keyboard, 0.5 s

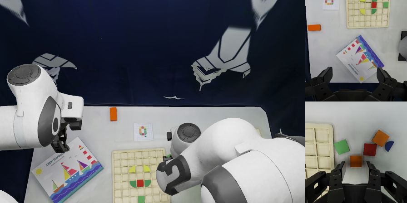R 107 1070 299, 0 100 -1, 99 0 12, 40. L -267 805 315, 1 100 -3, 5 -3 -100, 85. Camera 1103, 0 88 48, 100 0 0

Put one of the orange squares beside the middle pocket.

R> f9
